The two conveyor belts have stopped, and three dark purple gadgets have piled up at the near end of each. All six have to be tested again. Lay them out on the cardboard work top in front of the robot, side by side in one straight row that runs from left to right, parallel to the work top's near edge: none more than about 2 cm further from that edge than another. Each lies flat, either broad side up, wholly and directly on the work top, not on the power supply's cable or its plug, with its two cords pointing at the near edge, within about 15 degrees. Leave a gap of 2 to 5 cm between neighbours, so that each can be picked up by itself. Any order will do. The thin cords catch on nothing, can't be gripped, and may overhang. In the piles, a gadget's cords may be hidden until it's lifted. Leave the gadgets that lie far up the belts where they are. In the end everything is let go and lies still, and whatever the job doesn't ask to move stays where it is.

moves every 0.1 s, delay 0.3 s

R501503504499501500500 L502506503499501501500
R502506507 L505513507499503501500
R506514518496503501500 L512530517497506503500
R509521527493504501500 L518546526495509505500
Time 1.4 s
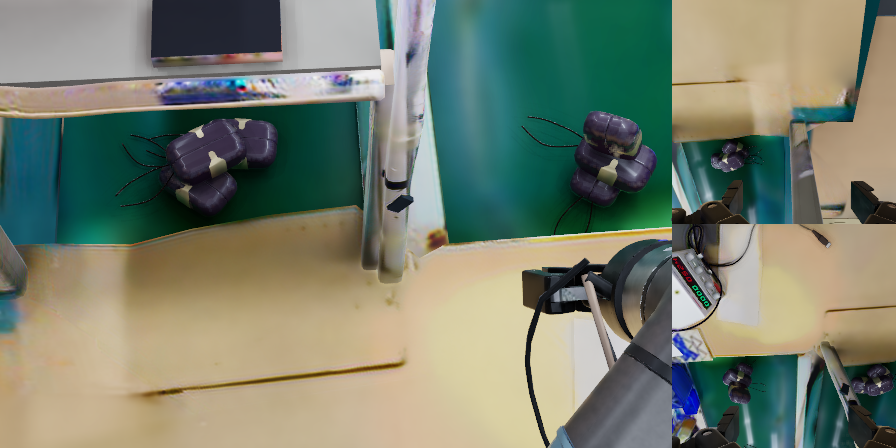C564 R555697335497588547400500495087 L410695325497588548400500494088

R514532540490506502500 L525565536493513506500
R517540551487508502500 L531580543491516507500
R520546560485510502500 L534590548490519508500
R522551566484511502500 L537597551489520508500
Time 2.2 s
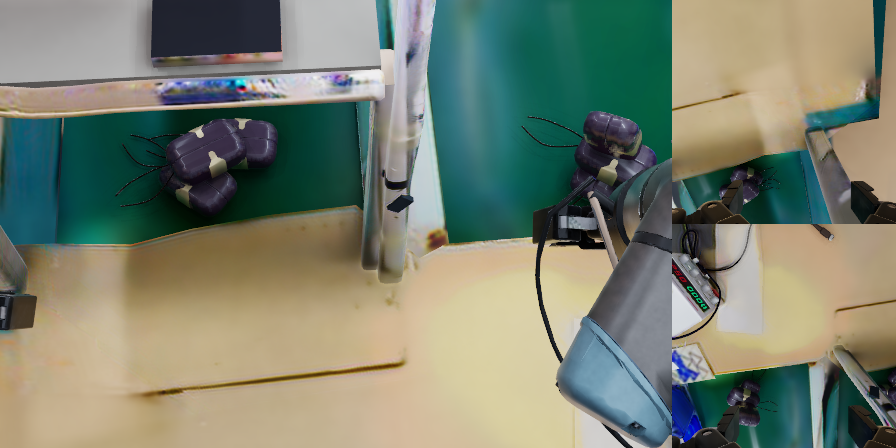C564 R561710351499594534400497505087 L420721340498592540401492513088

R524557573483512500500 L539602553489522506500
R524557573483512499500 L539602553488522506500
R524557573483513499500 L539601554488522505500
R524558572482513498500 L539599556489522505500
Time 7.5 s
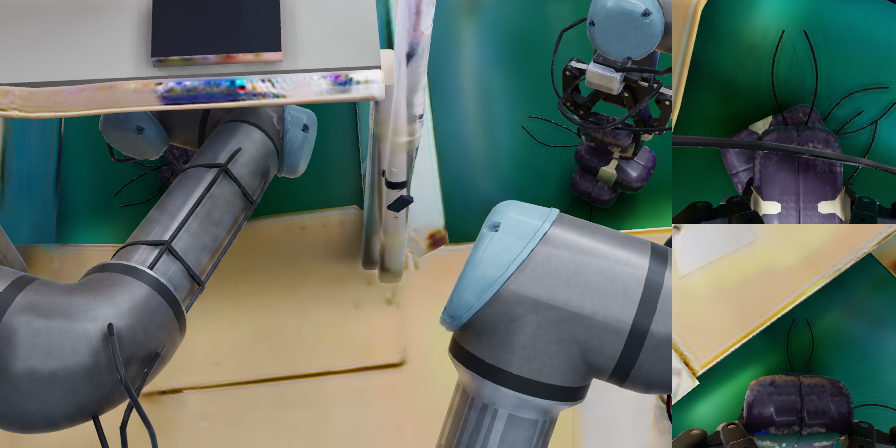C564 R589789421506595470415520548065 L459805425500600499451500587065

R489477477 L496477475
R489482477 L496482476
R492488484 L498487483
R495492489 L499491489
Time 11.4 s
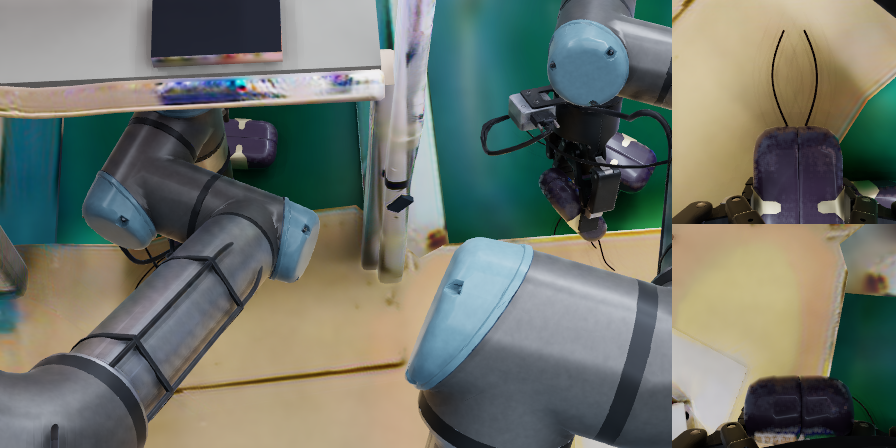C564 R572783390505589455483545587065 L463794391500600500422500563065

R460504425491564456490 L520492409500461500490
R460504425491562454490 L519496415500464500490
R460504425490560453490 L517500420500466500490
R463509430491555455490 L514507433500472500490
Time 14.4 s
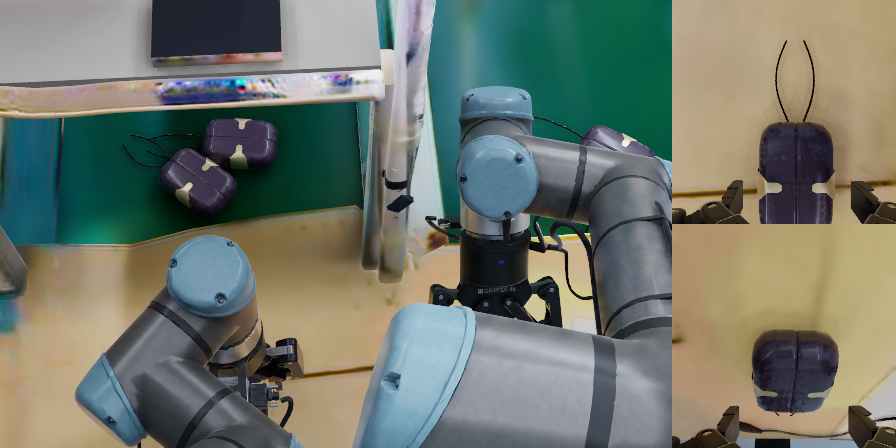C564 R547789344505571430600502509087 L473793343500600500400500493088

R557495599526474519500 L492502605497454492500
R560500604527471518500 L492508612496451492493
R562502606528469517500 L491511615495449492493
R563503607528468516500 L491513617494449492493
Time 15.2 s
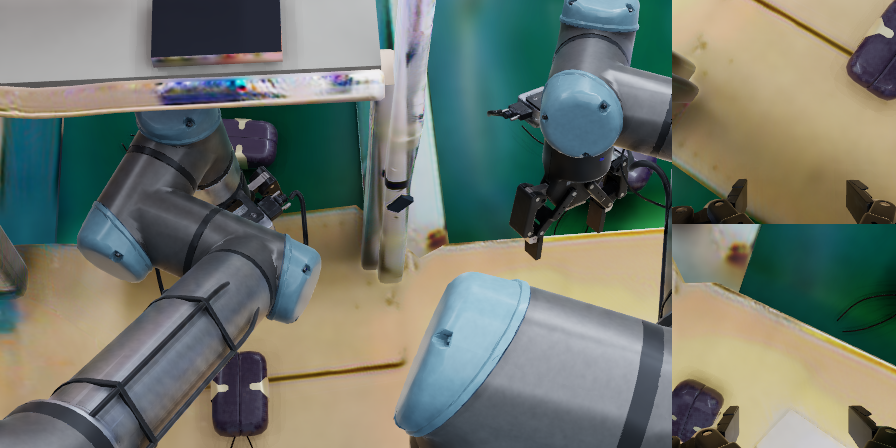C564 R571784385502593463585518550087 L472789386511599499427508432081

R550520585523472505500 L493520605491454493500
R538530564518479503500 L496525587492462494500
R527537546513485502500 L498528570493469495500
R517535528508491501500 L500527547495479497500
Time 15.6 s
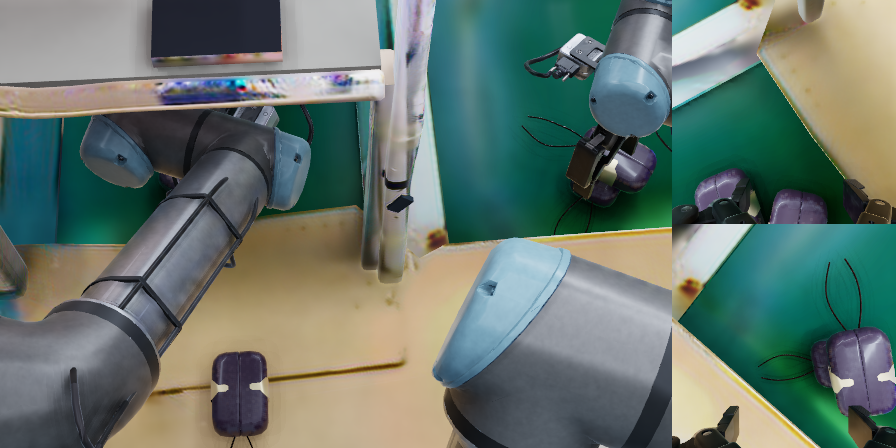C564 R586786409501599486567510574087 L471793414519598498461506408078

R510531516505495500500 L501525530497487498500
R506521508502498500500 L501518516498493499500
R503513504 L501512509499496499500
R502508501 L500507504
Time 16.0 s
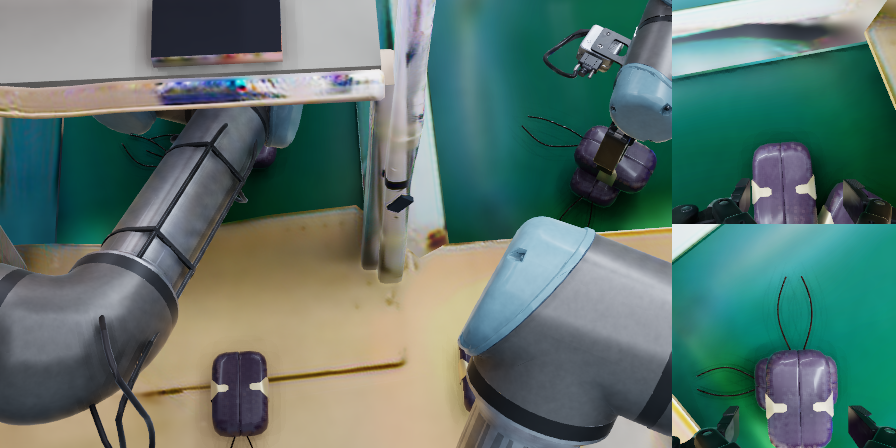C564 R593794422500600498555502583087 L471799431523597498488501401078

R501504500 L499503503
L499501502
L499500502
hold
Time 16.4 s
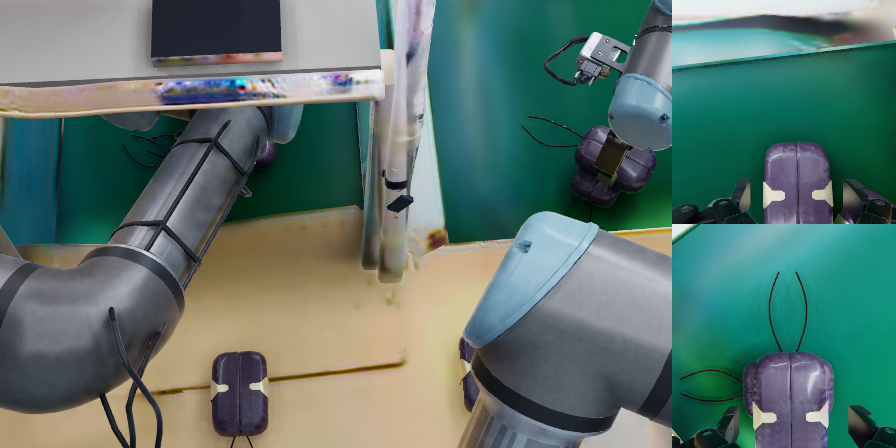C564 R594798423500600500554500584087 L471802434524597498492500400078

hold
hold
hold
hold
hold
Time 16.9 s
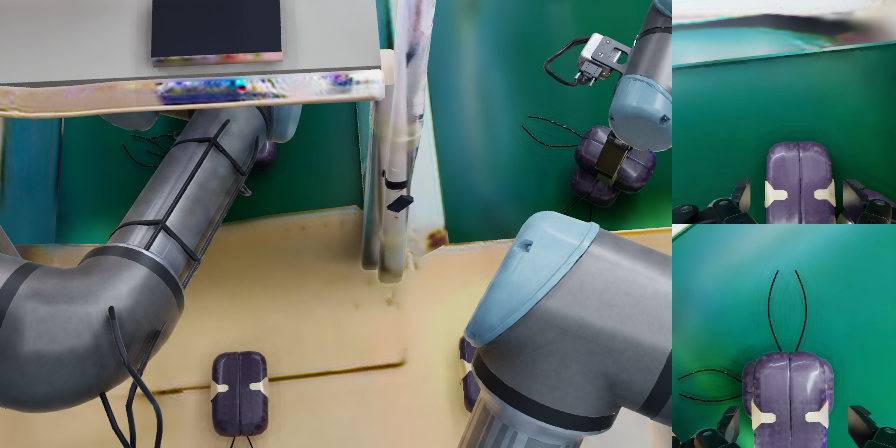C564 R594798423500600500554500584087 L471802435524597498493500400078

R500501500 L501503499
R500503500 L502505498
R500507499 L504512497
R501511499500499500500 L505519496
R501515499 L507525495500499500500
R501518499 L509528495
R501517499 L508527495
R501516499 L508526496
R500514499 L506522497
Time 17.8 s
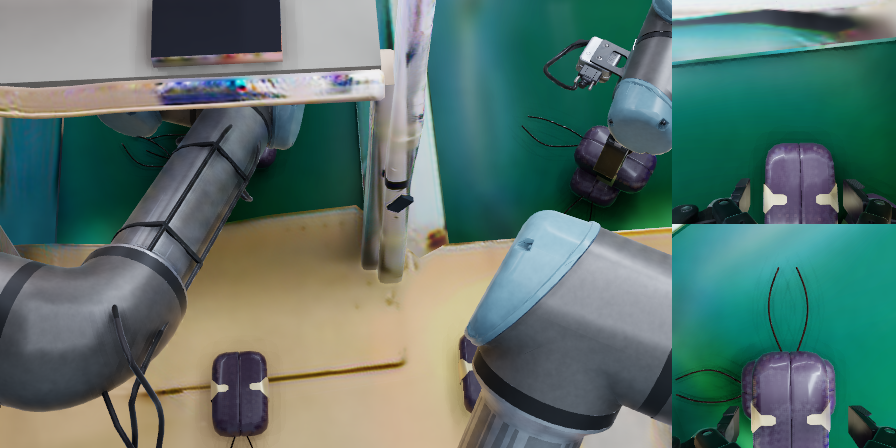C564 R594800423500600500554500584087 L472806434524597499493500400078

R500512499 L505519497
R500509500500499500462 L504513498499500501472
R500506500500499500462 L503508498499500501472
R500503500500499500462 L502504498499500501472
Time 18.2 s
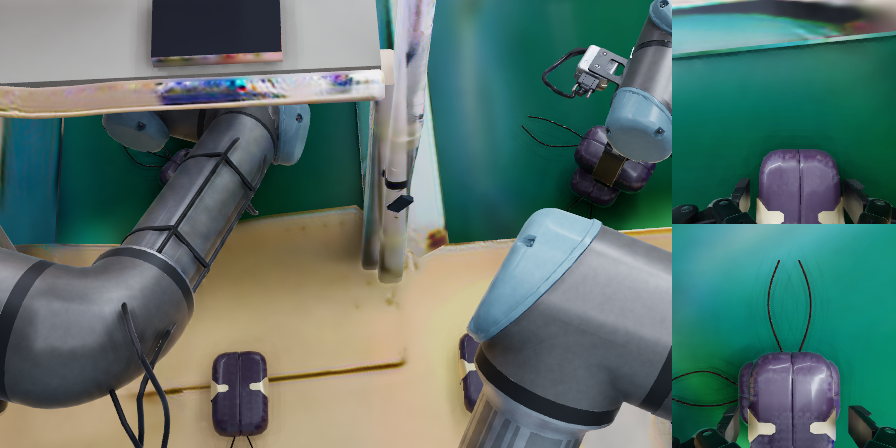C564 R594804423500600500553500585087 L473812434525597499494500400078

L501501499
R500500500500500500472 L501500499500500500485
R500499500500500500486 L501499499500500500485
R500496500500500500486 L501494500500500500485
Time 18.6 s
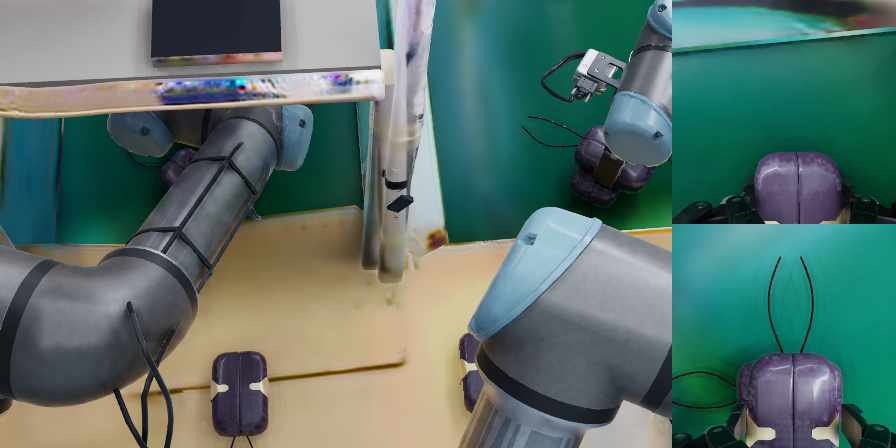C564 R594805423500600500553500585071 L474814433524597498494500400065

R500493500500500500486 L501489500
R498485496 L500474498
R496476492 L499459496
R492471485 L495449487
R488471478 L492444478
R487476478 L490453474
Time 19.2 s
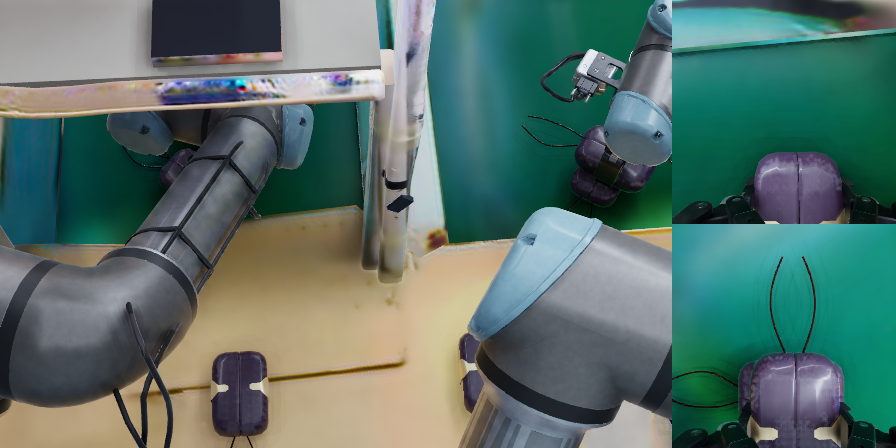C564 R594804422500600499553501585065 L474812433524597498494499400065

R487482479 L490462474
R490487486 L492475480
R494491491 L495484487
R496494496 L497491492
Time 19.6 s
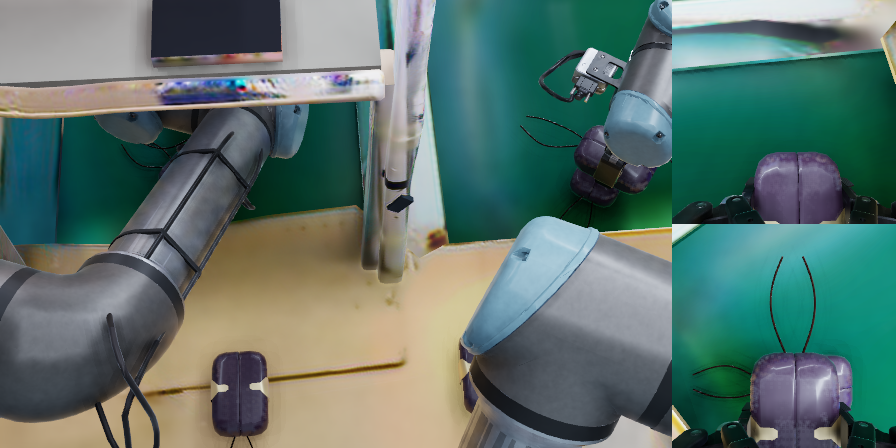C564 R592798418500600499553501585065 L472801429524597498494499400065

R498496498 L498495496
R499496500 L499496498
R499497500 L499497499
R500497501 L499498500
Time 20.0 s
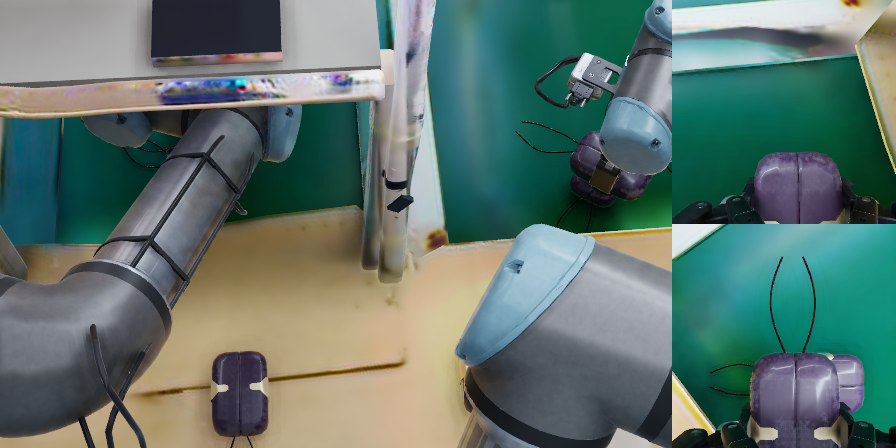C564 R590797415500600499553501585065 L471796425524597498494499400065

R500498501
hold
hold
hold
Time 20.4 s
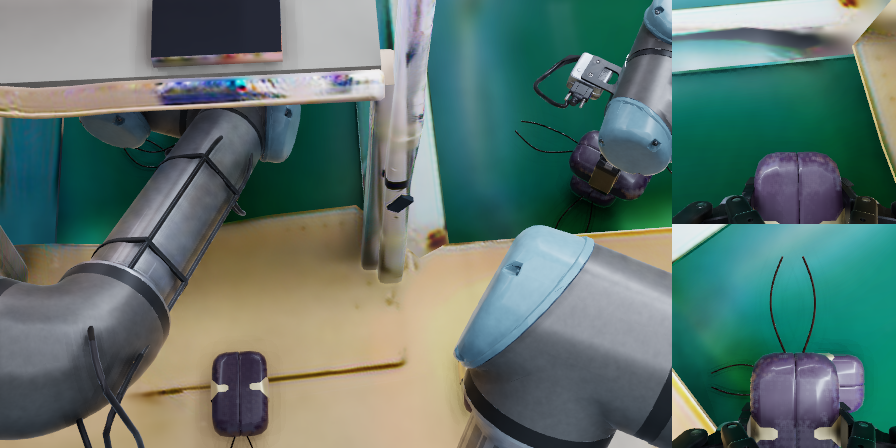C564 R590796415500600499553501585065 L471796425524597498494500400065

hold
R496498495500495500490 L498500496500497500490
R493496489500490500490 L496500491500495501490
R482492473500476500490 L489499479499488502490
R473489459500464500490 L483498468499481503490
R461483442500448500490 L474496452498472504490
R453479428500436500490 L467496440498465505490
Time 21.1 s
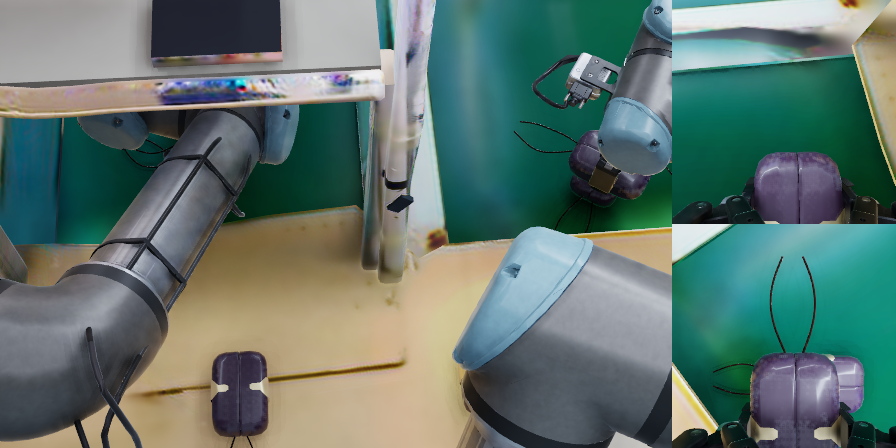C564 R589795414500600500550500587065 L470795424524597499496500400065

R446477419500428500490 L461495429498459505490
R443475413500423500490 L457495422498455505490
R438478413500420500490 L455494417499452504490
R434480414500419500490 L454494415499451504490
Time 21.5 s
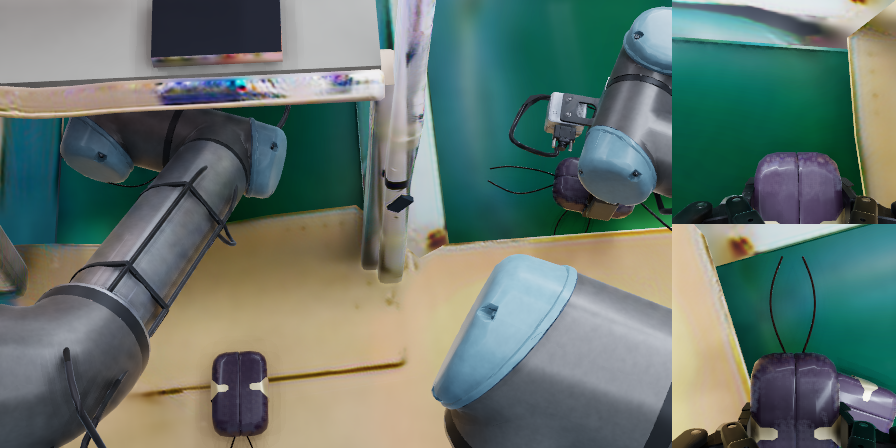C564 R581791403500600500514500599065 L464795415521598502516499401065

R427487421500418500490 L454494414500450503490
R420493427500418500490 L454495414501450502490
R413500435500420500490 L454495414502450502490
R408505440500422500490 L454495414503450501490
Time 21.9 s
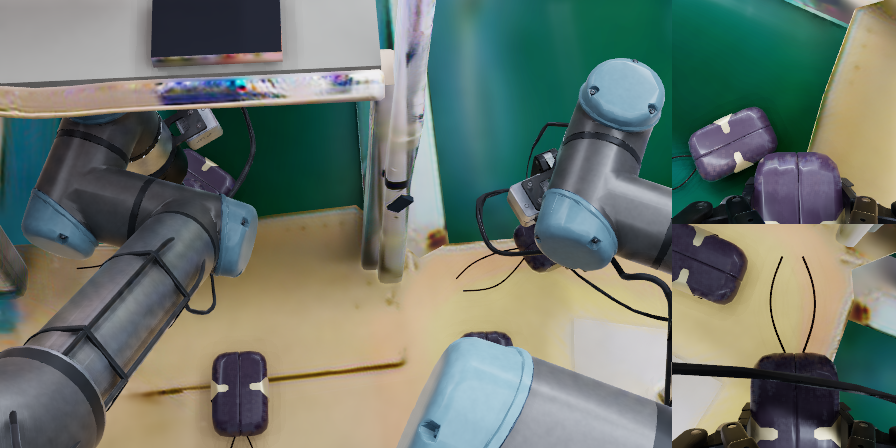C564 R566785383500600500451500587065 L454793396515599508552499415065

R404509444500433500490 L453495413504450500490
R401511445500442500490 L453495413504450499490
R399512446500459500490 L455498417505452499490
R397512446500472500490 L458501421505455498490
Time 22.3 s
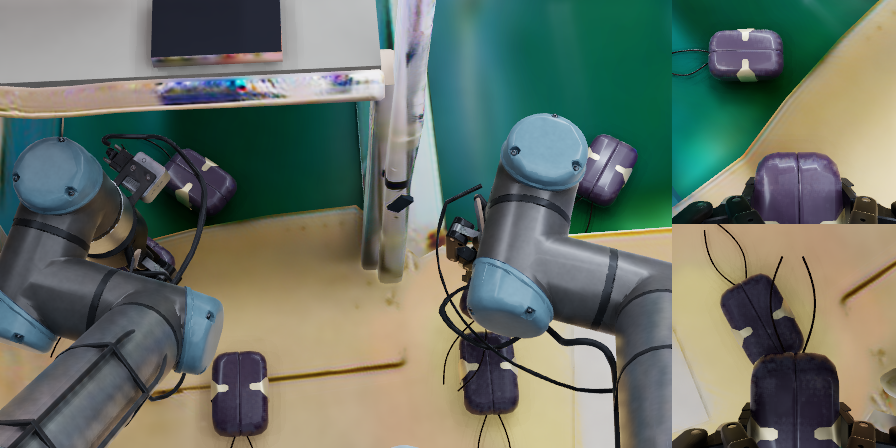C564 R546784367500600500407500537065 L442791375509599514583501444065

R403516449500484500490 L464508433505461498490
R409520452499492500490 L469514443504468498490
R427527460499496500490 L478520459503477499490
R442532468 L485524472502484499490
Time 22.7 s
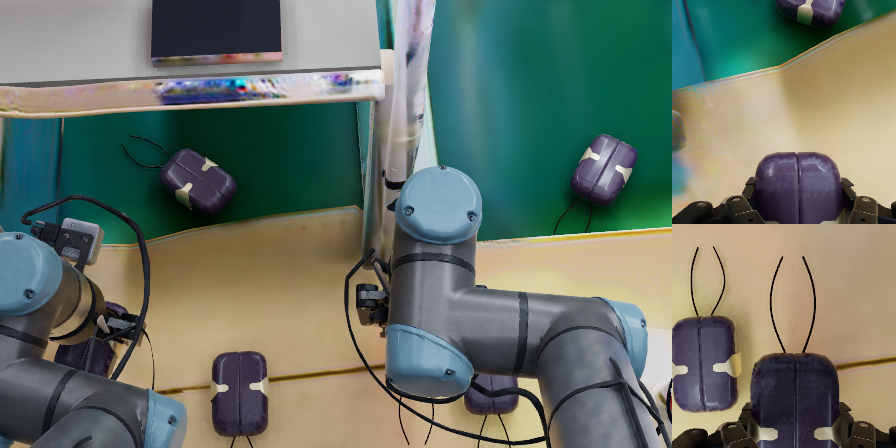C564 R521786355500600500400500499065 L431790356503598520598501480065

R462533478 L491523483502490500490
R478532486 L495520490501495500490
R488524491 L498515494
R495518495 L499511497
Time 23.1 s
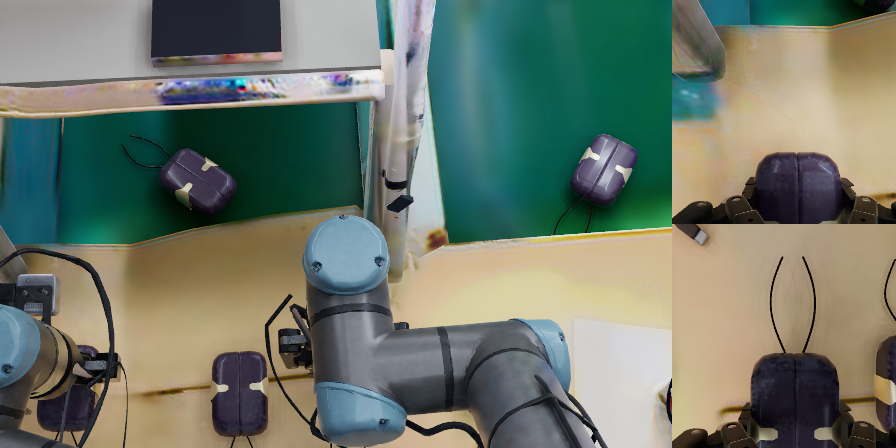C564 R502792346500600500400500494065 L425794345499597524600500502065

R498512496 L500507498
R499508497 L500505499
R500505498500500500523 L500504499500500500523
R500504498500500500523 L500503499500500500523
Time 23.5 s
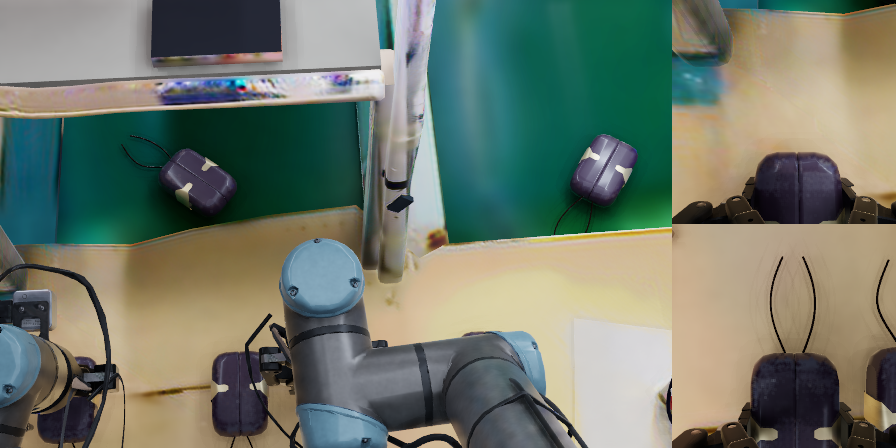C564 R498797344500600500400500494065 L424798343499597524600500505065

R500503498500500500523 L500502499500500500523
R500503498500500499523 L500501500499500500523
R500502499499500499520 L500501500499500500515
R500501499499500499505
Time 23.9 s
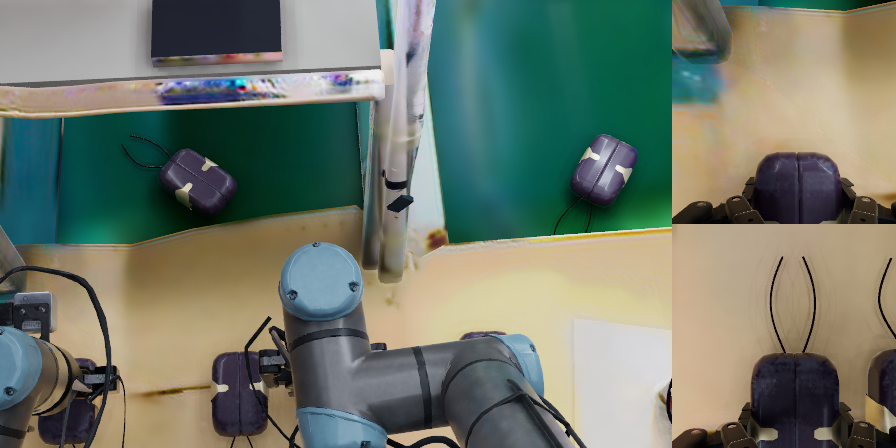C564 R498799343499600500400500494066 L424799343499597525600500505069

hold
hold
hold
hold
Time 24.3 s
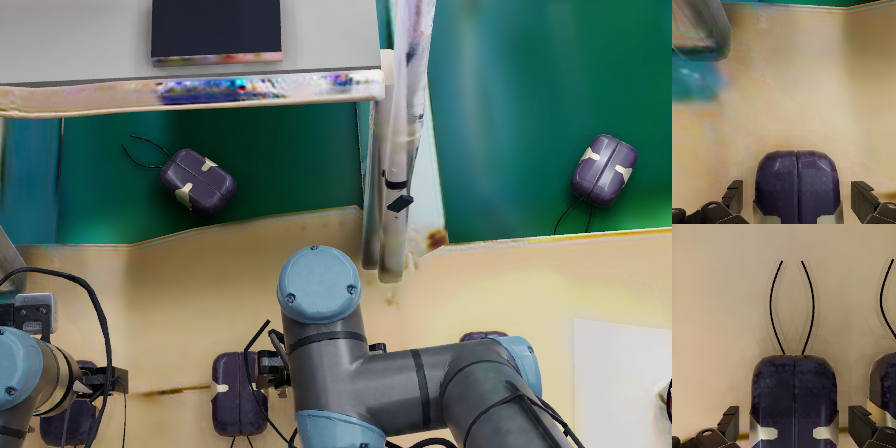C564 R498799343500600500400500494087 L424799343499597524600500505088

hold
hold
hold
R500495500 L500496500
